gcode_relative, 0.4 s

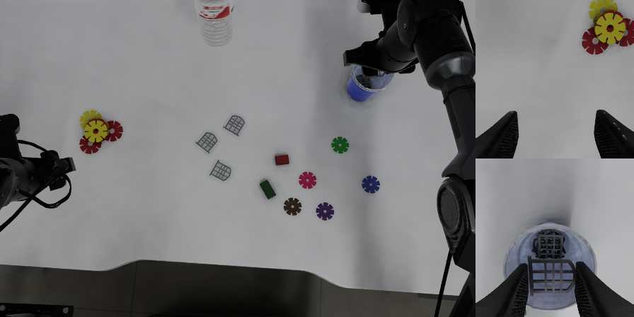R 474 -235 108, 16 2 -99, 16 -99 0, 33. L 240 295 143, 23 10 -97, 36 -93 -1, 57. Camera 104 -22 874, 24 2 -97, 7 -100 0

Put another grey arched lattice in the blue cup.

T1 G91 G1 X-0.2 Y0.6 Z-13.2 A-0.4 B1.0 C0.3 S44.2
